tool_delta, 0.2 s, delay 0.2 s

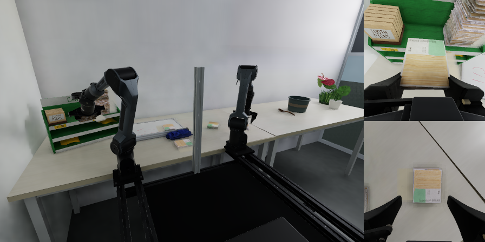R 460 461 1227, 8 95 29, 95 1 -30, 99. L -501 325 892, -45 70 55, 76 -2 65, 69. Camera 519, 0 36 93, 100 -1 0

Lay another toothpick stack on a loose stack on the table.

R500504503499500500501 L505496500502501501489
